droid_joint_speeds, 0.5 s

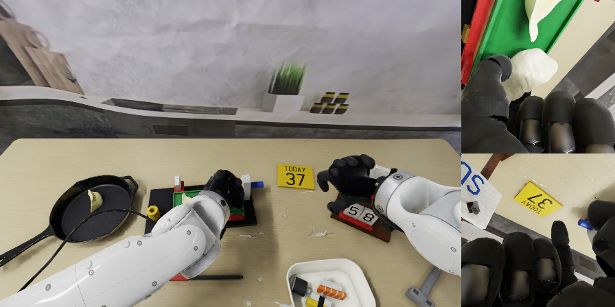R joints -82 -33 63 -109 -50 3 20, 475 -227 152, 0 26 -97, -100 -1 0, 30, tips -42 -143 186, -24 -179 187, -26 -129 97, -21 -133 86, 2 -125 79. L joints 56 -68 -24 -86 87 15 -32, 518 8 70, 21 2 -98, 95 -25 20, 12, tips -27 137 198, -11 154 190, -20 121 110, -9 124 99, -1 121 84. Camera 163 -12 615, 70 1 -72, 0 -100 -1

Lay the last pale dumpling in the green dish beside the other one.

[0.00, 0.00, 0.00, 0.00, 0.00, 0.00, 0.00, 0.68, 0.000, 0.000, 0.000, 0.000, 0.000, 0.000, 0.000, 0.000, 0.000, 0.000, 0.000, 0.000, 0.000, 0.000, 0.000, 0.01, -0.02, 0.01, 0.07, 0.01, 0.02, 0.07, 0.65, -0.003, -0.002, 0.001, 0.000, 0.000, 0.000, 0.000, 0.000, 0.000, 0.000, 0.000, 0.000, 0.000, 0.000, 0.000]
